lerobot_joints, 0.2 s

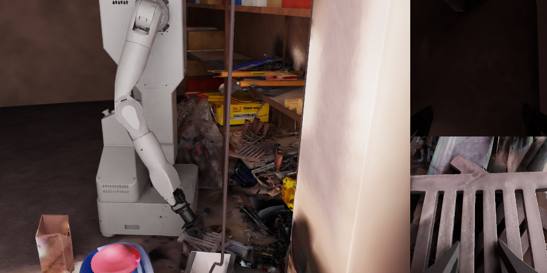R joints 17 -20 7 45 -33 7 1, 245 -457 212, 57 -17 -80, -27 -96 1, 37. L joints -25 14 -28 -14 37 -41 10, -142 359 161, 48 0 -88, 0 -100 0, 89. Torso joints -440. Base. Head -18 71. Camera 327 -1914 1222, -4 94 -34, 100 5 0
{"right_j1.pos": 16.8, "right_j2.pos": -19.9, "right_j3.pos": 7.3, "right_j4.pos": 45.0, "right_j5.pos": -32.6, "right_j6.pos": 6.9, "right_j7.pos": 0.9, "right_grip.pos": 41, "left_j1.pos": -25.3, "left_j2.pos": 14.3, "left_j3.pos": -27.6, "left_j4.pos": -13.7, "left_j5.pos": 37.2, "left_j6.pos": -41.3, "left_j7.pos": 10.3, "left_grip.pos": 99, "t1.pos": -440.3, "forward.pos": 0.0, "left.pos": 0.0, "turn_left.pos": 0.0, "pan.pos": -17.8, "tilt.pos": 71.2}

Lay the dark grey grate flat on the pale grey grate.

{"right_j1.pos": 14.5, "right_j2.pos": -19.2, "right_j3.pos": 7.8, "right_j4.pos": 40.5, "right_j5.pos": -32.2, "right_j6.pos": 9.7, "right_j7.pos": 2.6, "right_grip.pos": 0, "left_j1.pos": -25.0, "left_j2.pos": 14.2, "left_j3.pos": -29.6, "left_j4.pos": -13.5, "left_j5.pos": 38.7, "left_j6.pos": -41.4, "left_j7.pos": 10.2, "left_grip.pos": 99, "t1.pos": -440.3, "forward.pos": 0.0, "left.pos": 0.0, "turn_left.pos": 0.0, "pan.pos": -17.8, "tilt.pos": 71.1}
